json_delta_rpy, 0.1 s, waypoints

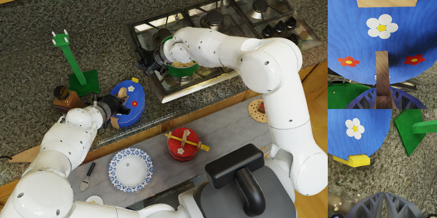R 619 17 137, 49 44 -75, 55 50 66, 0. L 531 124 106, 52 -56 -65, 74 67 1, 14. Camera 1 194 977, 42 -20 -89, -43 -90 0

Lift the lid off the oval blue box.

{"right": {"position": {"x": 10.3, "y": -7.3, "z": 13.5}, "rotation": {"roll": 0.7, "pitch": 0.0, "yaw": -0.4}}, "left": {"position": {"x": 3.7, "y": -3.0, "z": 5.7}, "rotation": {"roll": -2.0, "pitch": -2.2, "yaw": -0.1}, "grip": 0.00}}
